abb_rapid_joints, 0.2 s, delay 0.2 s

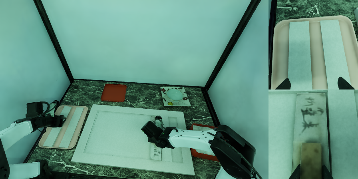R joints 58 103 56 -22 30 52, 275 -140 44, 58 -2 -82, -4 -100 -1, 29. L joints 18 71 33 -16 14 17, 304 456 84, 62 -5 -78, -5 -100 2, 72. Camera -111 -31 817, 69 5 -72, 8 -100 1
T_ROB_R: MoveAbsJ [57.9,102.8,55.8,-21.6,29.6,52.3], vmax, fine, tool0;
T_ROB_R: g_MoveTo 28.8;
T_ROB_L: MoveAbsJ [18.1,71.1,33.2,-15.7,13.8,16.6], vmax, fine, tool0;
T_ROB_L: g_MoveTo 71.9;

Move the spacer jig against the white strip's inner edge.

T_ROB_R: MoveAbsJ [58.3,103.1,55.0,-20.5,31.2,52.2], vmax, fine, tool0;
T_ROB_R: g_MoveTo 17.5;
T_ROB_L: MoveAbsJ [22.1,71.9,36.3,-16.5,15.4,18.6], vmax, fine, tool0;
T_ROB_L: g_MoveTo 71.6;
